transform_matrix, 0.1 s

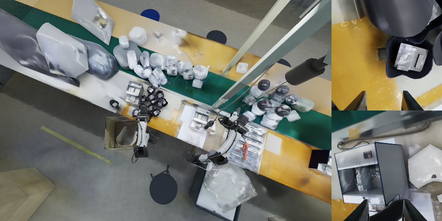R 370 -262 260, 35 42 -84, -10 -87 -48, 32. L 176 307 118, 34 -7 -94, 92 -16 35, 33. Camera -29 76 1343, 25 10 -96, 42 -91 2
right matrix: 0.932 -0.099 0.349 0.370 -0.251 -0.871 0.423 -0.262 0.262 -0.482 -0.836 0.260; gripper: 0.032
left matrix: 0.177 0.922 0.344 0.176 0.984 -0.164 -0.065 0.307 -0.004 0.350 -0.937 0.118; gripper: 0.033

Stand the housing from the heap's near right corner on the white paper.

right matrix: 0.903 -0.021 0.428 0.347 -0.118 -0.973 0.200 -0.291 0.412 -0.231 -0.881 0.275; gripper: 0.055
left matrix: 0.143 0.923 0.356 0.174 0.989 -0.125 -0.074 0.305 -0.023 0.363 -0.931 0.116; gripper: 0.031
